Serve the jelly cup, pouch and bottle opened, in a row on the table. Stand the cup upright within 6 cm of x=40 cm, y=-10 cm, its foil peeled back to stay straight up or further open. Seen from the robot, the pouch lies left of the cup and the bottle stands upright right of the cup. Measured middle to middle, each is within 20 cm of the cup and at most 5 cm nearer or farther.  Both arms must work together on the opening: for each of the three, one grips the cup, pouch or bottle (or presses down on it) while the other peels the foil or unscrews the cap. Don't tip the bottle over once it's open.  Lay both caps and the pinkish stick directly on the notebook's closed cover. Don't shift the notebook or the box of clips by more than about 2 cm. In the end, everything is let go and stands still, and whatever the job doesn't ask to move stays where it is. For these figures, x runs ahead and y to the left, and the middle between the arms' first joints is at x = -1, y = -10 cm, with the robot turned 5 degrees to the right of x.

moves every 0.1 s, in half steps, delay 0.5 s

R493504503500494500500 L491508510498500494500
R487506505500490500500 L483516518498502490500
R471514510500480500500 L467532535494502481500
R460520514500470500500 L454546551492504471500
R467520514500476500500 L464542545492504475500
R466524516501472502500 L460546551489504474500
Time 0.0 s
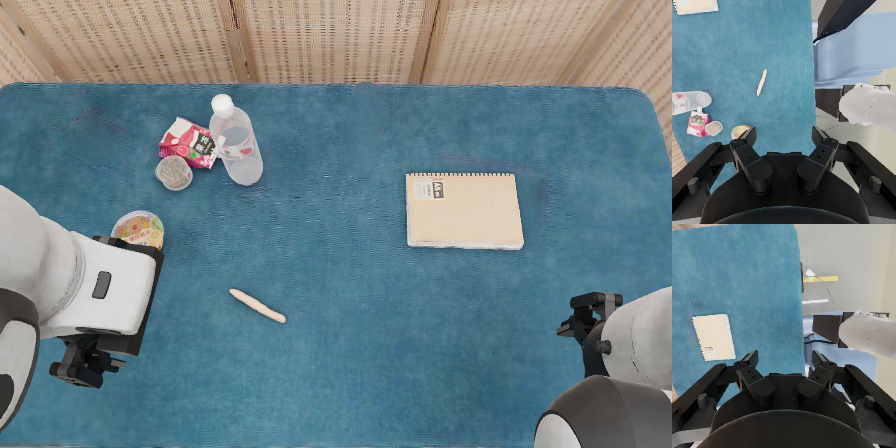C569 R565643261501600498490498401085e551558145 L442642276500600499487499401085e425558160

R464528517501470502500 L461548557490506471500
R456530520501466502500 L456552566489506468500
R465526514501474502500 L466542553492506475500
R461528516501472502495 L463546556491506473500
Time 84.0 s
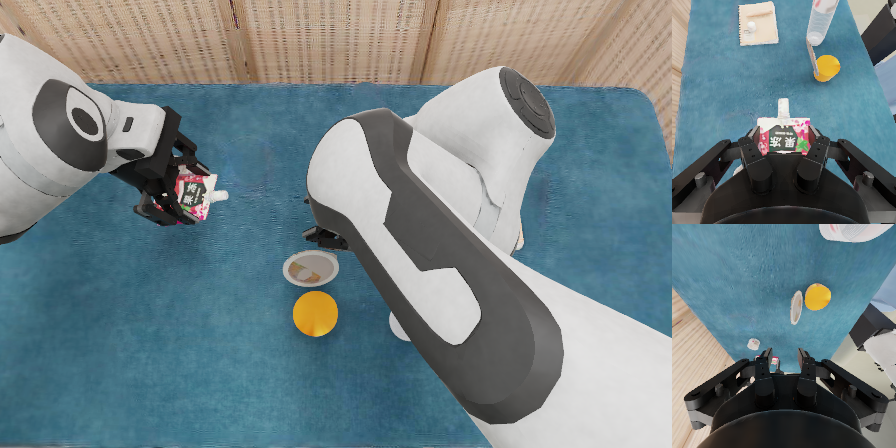C569 R491652312444582505497504400041e549553202 L449677329547588493487499401070e430559232

R453490496501506517500 L519472436501500480490
R455490497502504514500 L517476441501500482490
R461490501503504514500 L513476447503500486490
R465494504503502512500 L513478452504500488490
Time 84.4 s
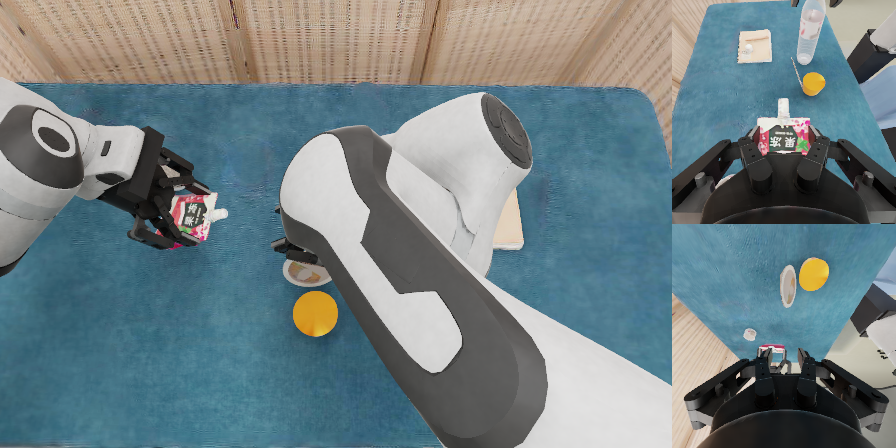C569 R482651308437578506493502400041e548553200 L451675320558581492488499401070e429557227

R467496505505502511500 L512478456504500488490
R468498507505502511500 L510478457504500488490
R469500508505502511500 L510478457503500490490
R469502508502500510500 L508478458503500490490
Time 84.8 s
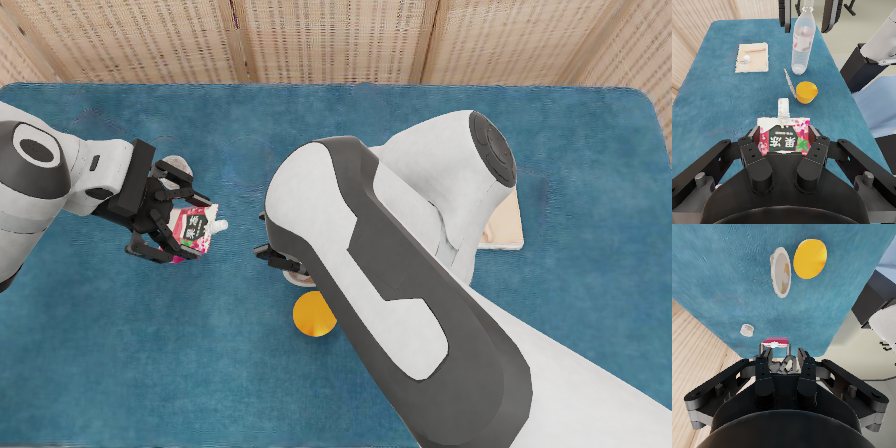C569 R476651306434575506490499401041e547553200 L453673315565575491489498401070e428556225

R472502511504500509500 L508480462503500492490
R476500514504500509500 L508480466504500494490
R480498515504500509500 L508482471504500494490
R483498516503500507500 L508482473505500496490
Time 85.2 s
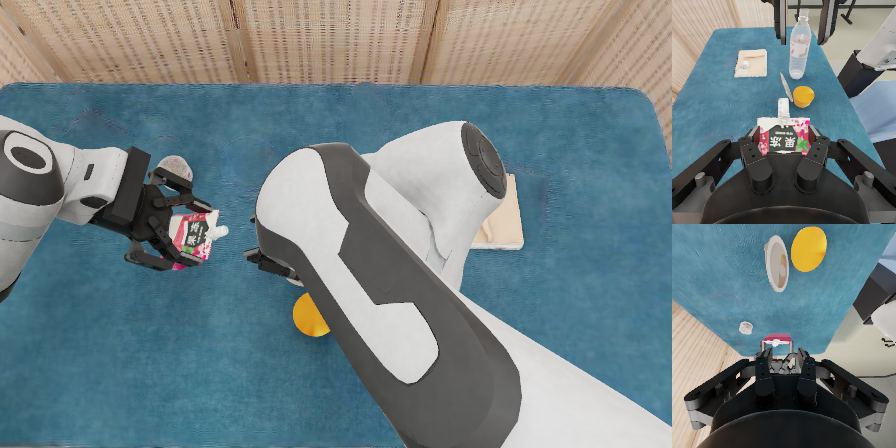C569 R474651305433573507489499401041e547553200 L453673313568573491489498401070e428555224

R483498516503500507500 L508482473505500496490
R483498516503500507500 L508482473505500496490
R483498516503500507500 L508482471505500496490
R483496516503500507500 L508484471505500496490
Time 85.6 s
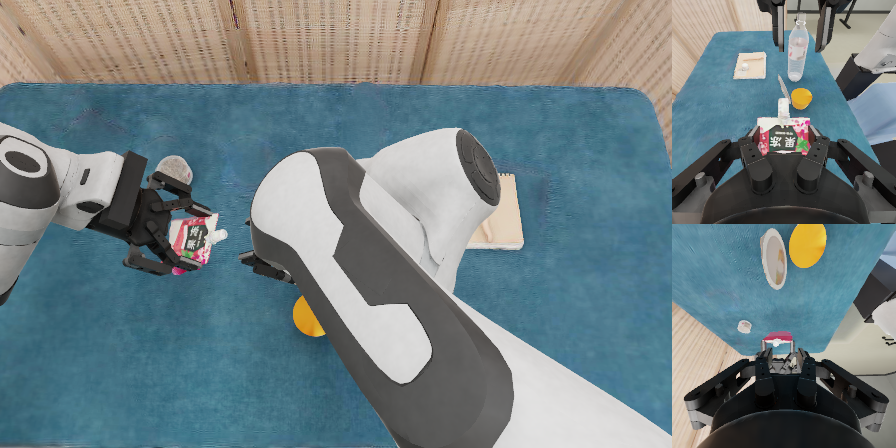C569 R473652304432573507489499401041e546553200 L454672312569572491489498401070e427555223

R483496516505500507500 L506484472
R485496515504498505500 L506484474
R485496515504498505500 L506484474
R486496514502498506500 L506484474
R486496514 L506484474
R486496514 L506484474
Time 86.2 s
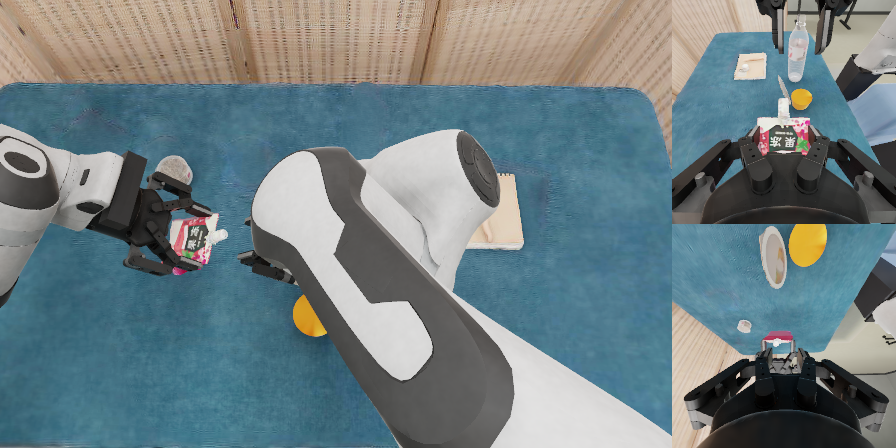C569 R473652305431572507488499401041e546553200 L454672311569572491489498401070e427555223

R486496514 L506484474
R486496514 L505484476
R488496513 L503486481
R492496512 L502490488
R495498509 L502496495
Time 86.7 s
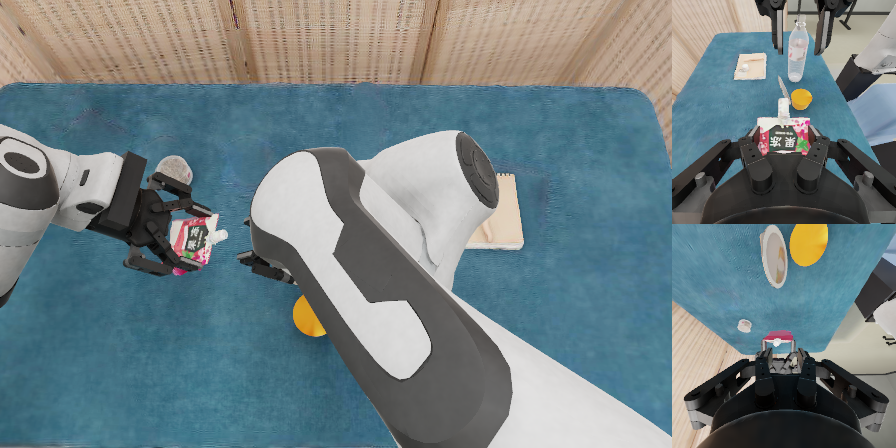C569 R473652305431572507489499401041e546553200 L454672311570571491489498401070e428555222

R498498505
hold
hold
hold
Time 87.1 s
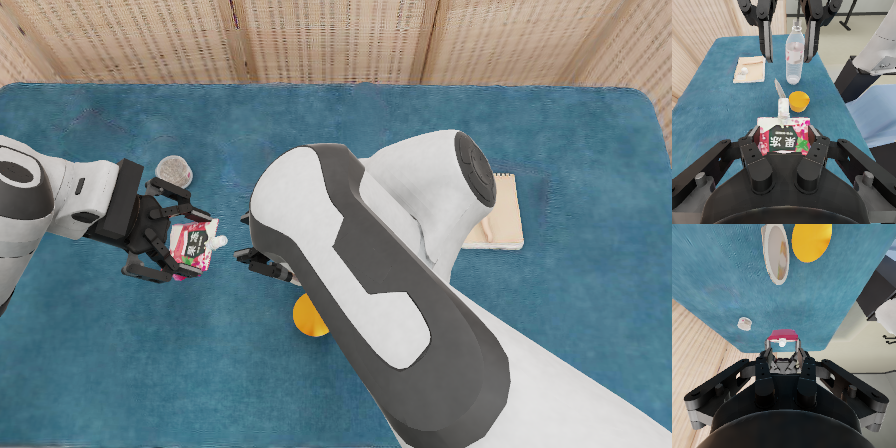C569 R471652306430571508489500401041e546553201 L454670308570571492489500401070e428554219

hold
hold
R495506498
R486514497
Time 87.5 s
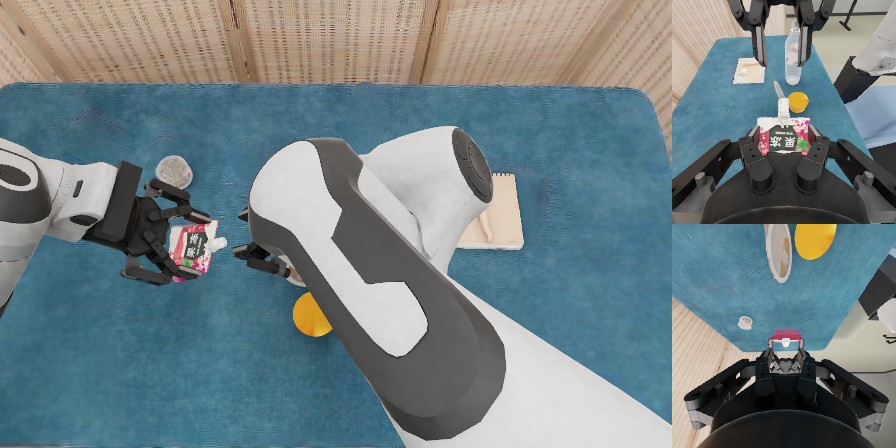C569 R471652307430571508489500401041e546554202 L454670308571570492489500401070e428553218

R478526498498498501500
R472534501496498500500
R474532506
R475530508
R478524509500498500500
R480520508
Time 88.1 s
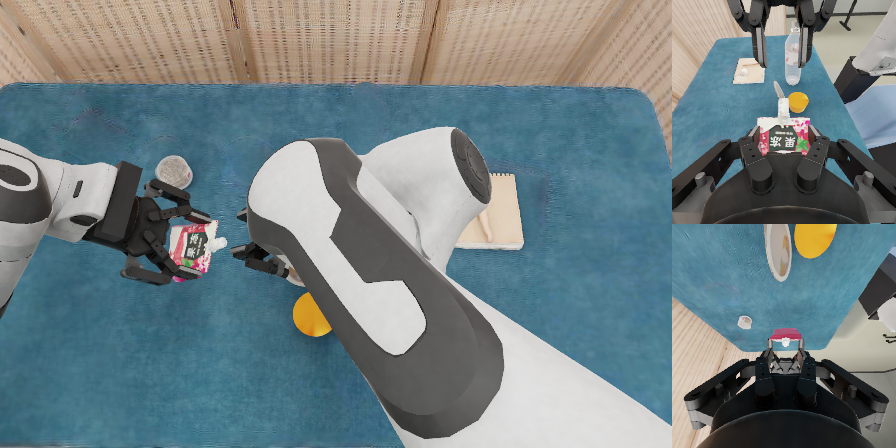C569 R469653306429570507490500401041e545554203 L454670308571570492489500401070e428553218

R482518508
R483516507
R483516505
R481516506
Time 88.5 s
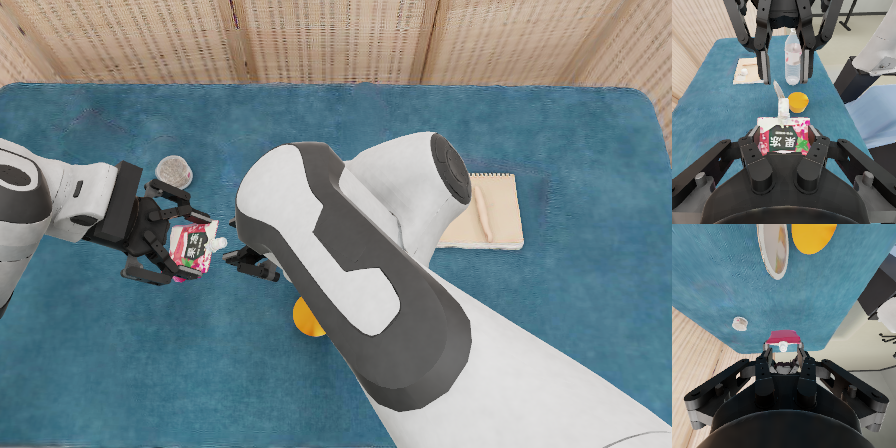C569 R466657306429570504491497400041e544555207 L455670308571570492489500401070e428553218

R484512504
R489508505
R493504505
R495502504
